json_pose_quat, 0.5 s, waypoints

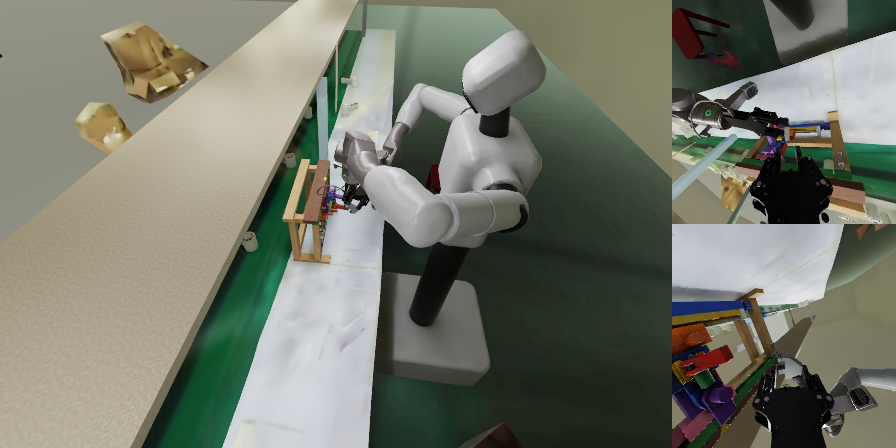R 362 -8 186, 36 93 -12, -87 37 33, 46. L 372 24 245, 6 -38 -92, 25 90 -36, 25. Camera 303 798 906, 10 -70 -71, -99 -15 0
{"right": {"position": [0.362, -0.008, 0.186], "rotation": [0.475, -0.314, 0.680, 0.463], "gripper": 0.046}, "left": {"position": [0.372, 0.024, 0.245], "rotation": [0.053, 0.118, 0.973, -0.189], "gripper": 0.025}}

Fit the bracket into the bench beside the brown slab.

{"right": {"position": [0.363, -0.008, 0.186], "rotation": [0.476, -0.314, 0.679, 0.463], "gripper": 0.000}, "left": {"position": [0.374, 0.006, 0.203], "rotation": [0.054, 0.118, 0.972, -0.194], "gripper": 0.024}}
